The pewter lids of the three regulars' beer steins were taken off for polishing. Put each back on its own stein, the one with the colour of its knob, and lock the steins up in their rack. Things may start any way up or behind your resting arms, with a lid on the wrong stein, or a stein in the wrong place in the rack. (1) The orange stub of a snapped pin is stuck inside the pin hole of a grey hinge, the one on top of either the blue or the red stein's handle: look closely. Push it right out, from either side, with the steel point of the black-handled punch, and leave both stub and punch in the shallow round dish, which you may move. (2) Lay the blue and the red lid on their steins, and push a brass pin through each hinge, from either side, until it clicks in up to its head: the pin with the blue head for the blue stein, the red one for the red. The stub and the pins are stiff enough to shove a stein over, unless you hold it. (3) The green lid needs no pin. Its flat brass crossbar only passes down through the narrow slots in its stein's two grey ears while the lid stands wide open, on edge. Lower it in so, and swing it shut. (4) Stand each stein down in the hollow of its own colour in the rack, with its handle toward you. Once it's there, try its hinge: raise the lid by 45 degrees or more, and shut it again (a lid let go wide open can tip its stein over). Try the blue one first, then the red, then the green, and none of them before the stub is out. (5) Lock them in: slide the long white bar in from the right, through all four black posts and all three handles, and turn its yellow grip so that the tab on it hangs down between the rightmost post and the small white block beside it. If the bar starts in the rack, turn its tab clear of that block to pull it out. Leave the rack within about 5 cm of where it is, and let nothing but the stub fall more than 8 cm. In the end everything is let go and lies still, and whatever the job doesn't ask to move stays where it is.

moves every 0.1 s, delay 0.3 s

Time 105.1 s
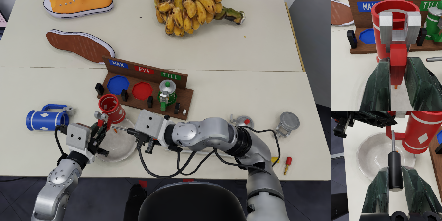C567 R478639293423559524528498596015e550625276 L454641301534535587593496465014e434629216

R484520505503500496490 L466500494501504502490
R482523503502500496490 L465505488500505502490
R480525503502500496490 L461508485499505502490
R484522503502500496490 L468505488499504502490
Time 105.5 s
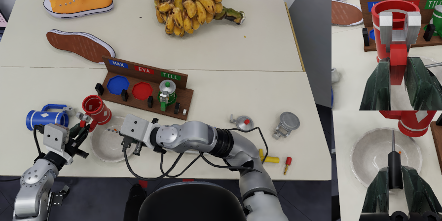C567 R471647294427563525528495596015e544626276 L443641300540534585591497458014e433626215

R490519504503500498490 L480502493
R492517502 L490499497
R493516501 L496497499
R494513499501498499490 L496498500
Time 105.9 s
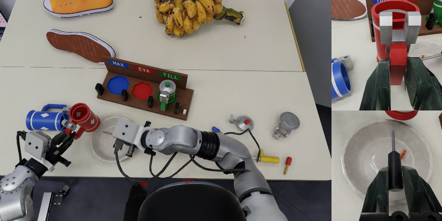C567 R466656294430566526528493596015e540628275 L433644295544536582589497454014e432625215

R495508500 L496498500
R496507499 L496498500
R496505500 L497498500
R496506499
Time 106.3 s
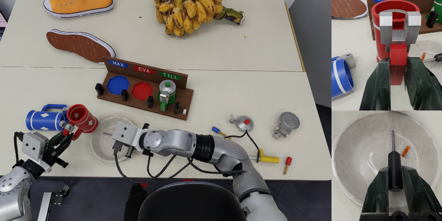C567 R465661295431567526528492596015e539629274 L433643295544536582588498453014e432624215

R497507499
R497507498
R496504498
R497502499
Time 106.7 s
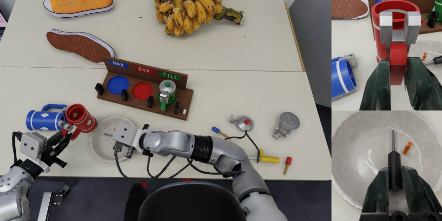C567 R465663295431567526528492596015e539630274 L432643295544536583589498454014e432624215

R497501498
R498501498501499500518
R498501498501499500518
R498500498501499500514
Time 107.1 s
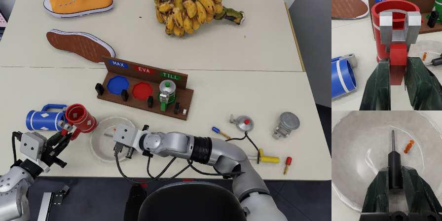C567 R464664295430566526528492596015e539630273 L432643295544536583589498454014e432624215

R498499499
R498499499
hold
hold
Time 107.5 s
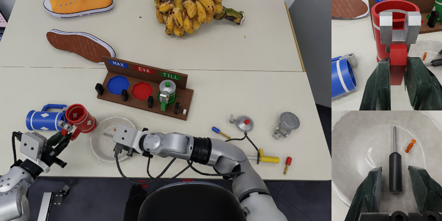C567 R464665295430567526528491596032e539630273 L432643295544536583589498454014e432624215

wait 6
R503487499
R507474498
R515467496500502501512
R523469497499504501512
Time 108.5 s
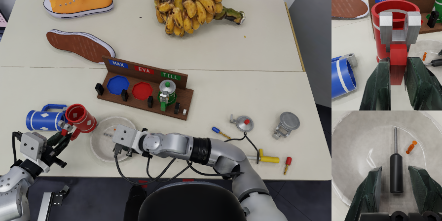C567 R464664294430566526527490596032e539630273 L432643295544536583589498454014e432624215

R531479498499507501506
R538489498499509502500
R541495499500511502500
R541494500501510502500
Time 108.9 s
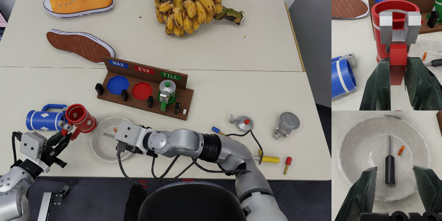C567 R470654294430565530531490595043e544630274 L432643295544536583589498454014e432624215

R540494500501510502500
R541495500501510502500
R540496500500509502500
R541497501500509501500
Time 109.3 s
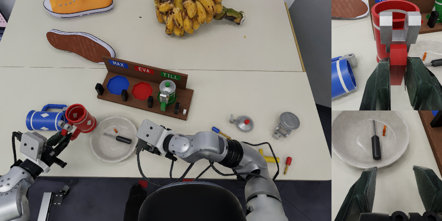C567 R486653295434564540544491589043e554633269 L432643295544536583589498454014e432624215

R540497501500509501500
R539497500500508502500
R540498501500508502500
R540499502500508501500
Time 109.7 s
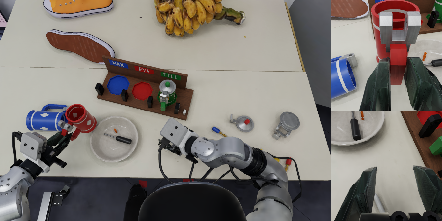C567 R501652297439563548555490583043e566633262 L432643295544536583589498454014e432624215

R540498505501509501500
R541499505501509500500
R542499505501509500500
R542499505501508501500
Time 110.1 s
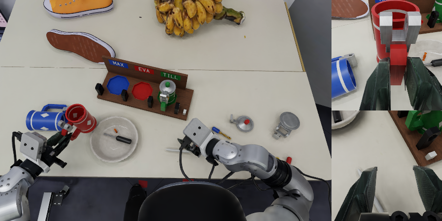C567 R515653297443563553563493577043e577630253 L432643295544536583589498454014e432624215

R542499506501508501500
R543499507502509501500
R544499508502509501500
R545500507502508501500
